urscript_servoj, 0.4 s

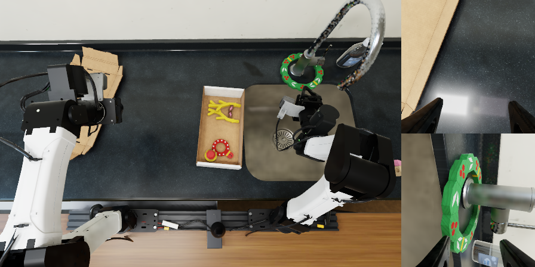R joints -20 114 34 60 -14 -95, 437 -372 49, 93 -10 -34, 34 -2 94, 43. L joints 5 79 72 -58 2 4, 326 273 192, 42 0 -91, 0 -100 0, 61. Camera 90 1 780, 26 1 -96, 0 -100 -1
servoj([-0.3530, 1.9874, 0.5925, 1.0464, -0.2369, -1.6654]) # right
rq_move(140) # right
servoj([0.0926, 1.3859, 1.2644, -1.0037, 0.0348, 0.0775]) # left
rq_move(93) # left

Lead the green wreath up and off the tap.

servoj([-0.3573, 2.0033, 0.5889, 1.0528, -0.2474, -1.6564]) # right
rq_move(139) # right
rq_move(94) # left
